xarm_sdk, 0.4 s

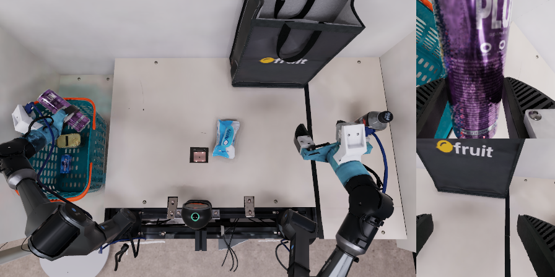R 272 -306 433, 80 7 -60, 10 -100 0, 93. L 351 457 293, 67 -13 -73, 45 -71 55, 57. Camera 103 1 1095, 21 0 -98, -1 -100 0
right.set_servo_cartesian([272.0, -306.1, 433.0, 179.6, -53.4, 5.8])
right.set_gripper_position(843)
left.set_servo_cartesian([350.7, 457.4, 293.3, 143.0, -24.6, 49.9])
left.set_gripper_position(515)

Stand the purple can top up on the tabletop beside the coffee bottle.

right.set_servo_cartesian([260.2, -253.1, 446.6, 179.9, -55.3, 16.8])
right.set_gripper_position(848)
left.set_servo_cartesian([355.0, 403.3, 334.7, 140.5, -33.8, 40.0])
left.set_gripper_position(143)
